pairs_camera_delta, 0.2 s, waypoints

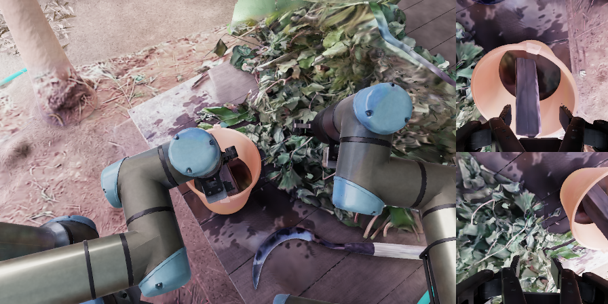R 197 -47 769, -11 5 99, -99 -6 -11, 45. L -45 32 796, 3 11 99, -94 35 -1, 68. Camera 949, 3 -47 -88

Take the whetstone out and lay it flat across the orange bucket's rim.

R: position x=+35 y=-23 z=-11 rotation rx=+0.0 ry=+0.0 rz=+0.0 grip=+1 | L: position x=+25 y=+14 z=+23 rotation rx=-0.7 ry=-3.1 rz=-3.9 grip=+1
